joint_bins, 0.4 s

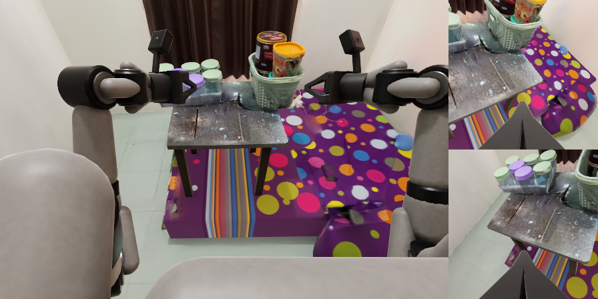R joints -4 16 18 -143 42 83 -17, 548 -142 335, 71 57 -41, 50 -82 -28, 0. L joints -4 15 17 -143 40 84 -18, 548 140 337, 71 -57 -41, -50 -82 28, 0. Torso joints 644. Base. Camera 63 58 619, 70 1 -72, 1 -100 -1

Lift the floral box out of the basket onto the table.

128 128 128 128 128 128 128 0 128 128 128 128 128 128 128 0 128 143 124 128
